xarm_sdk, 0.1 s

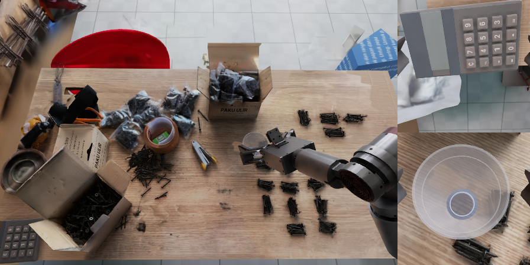R 540 -173 76, 52 25 -82, 43 -90 0, 82. L 314 474 124, -1 1 -100, -2 -100 -1, 83. Camera 266 -14 757, 40 0 -91, 0 -100 1
right.set_servo_cartesian([540.0, -172.8, 76.4, 179.9, -34.9, 25.6])
right.set_gripper_position(842)
left.set_servo_cartesian([314.3, 474.3, 124.2, -179.2, 0.5, -1.0])
left.set_gripper_position(850)

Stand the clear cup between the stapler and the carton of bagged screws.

right.set_servo_cartesian([541.4, -170.9, 65.3, 180.4, -35.1, 25.3])
right.set_gripper_position(793)
left.set_servo_cartesian([314.5, 474.3, 124.3, -179.3, 0.5, -1.0])
